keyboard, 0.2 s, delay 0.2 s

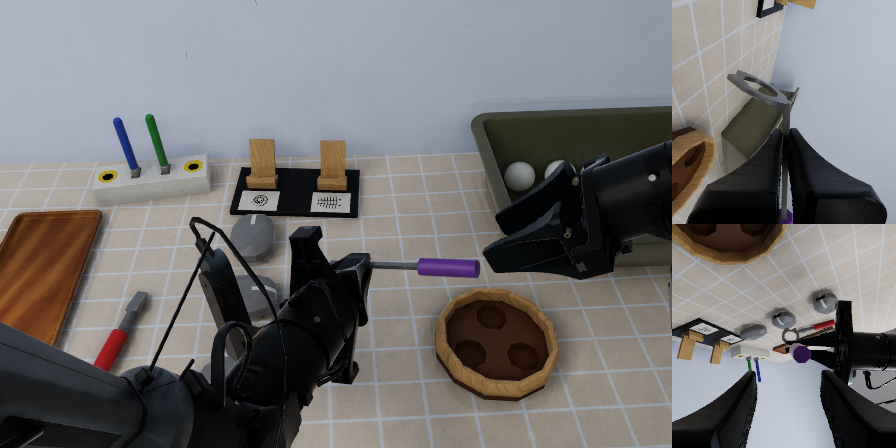R 135 336 309, -75 64 19, -39 -20 -90, 49. L 10 402 338, 39 27 88, -21 -90 37, 4. Camera 525, -2 71 70, 100 2 0

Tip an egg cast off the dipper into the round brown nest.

R> a19 f15 w4 x11 L> r1 x4
